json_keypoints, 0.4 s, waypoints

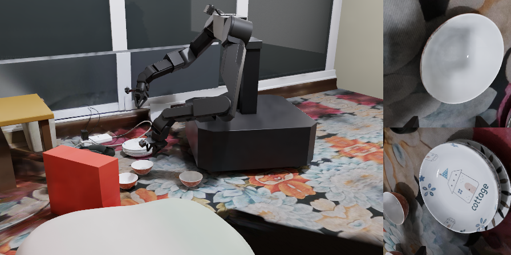R 582 -207 240, 26 53 -80, -34 -73 -59, 27. L 530 234 135, 30 -30 -91, 59 -68 42, 36. Base. Camera 579 1967 890, -13 -93 -34, -99 14 0
{"right": {"points": [551.1, -271.0, 336.5, 590.4, -189.6, 254.1, 574.2, -224.1, 225.9]}, "left": {"points": [493.5, 269.4, 243.5, 546.4, 214.5, 146.7, 512.9, 253.0, 122.9]}, "base": [0.0, 0.0, 0.000]}

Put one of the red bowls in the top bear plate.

{"right": {"points": [551.2, -271.0, 336.5, 590.6, -189.2, 254.4, 574.0, -224.5, 225.6]}, "left": {"points": [495.3, 266.2, 210.8, 547.5, 212.2, 112.9, 511.8, 250.7, 89.5]}}
